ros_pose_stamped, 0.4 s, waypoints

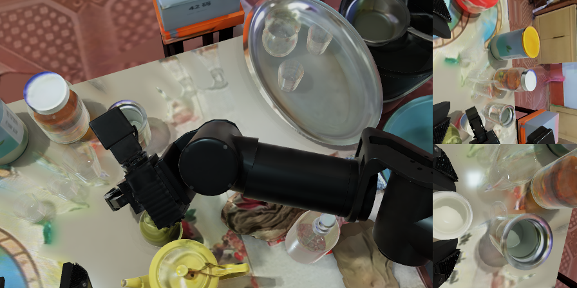R 487 56 51, 40 10 -91, 24 -97 0, 61. L 367 229 207, 79 -11 -61, -15 -99 -2, 82. Camera 188 25 977, 31 -12 -94, -36 -93 0
right_pose: {position: {x: 0.4867, y: 0.0565, z: 0.0510}, orientation: {x: -0.970, y: -0.117, z: -0.210, w: 0.024}}
right_gripper: {position: 0.0609}
left_pose: {position: {x: 0.3671, y: 0.2291, z: 0.2066}, orientation: {x: 0.894, y: -0.072, z: 0.442, w: 0.026}}
left_gripper: {position: 0.0824}

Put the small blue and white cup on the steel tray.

right_pose: {position: {x: 0.4910, y: 0.0566, z: 0.1157}, orientation: {x: -0.969, y: -0.116, z: -0.215, w: 0.026}}
right_gripper: {position: 0.0493}
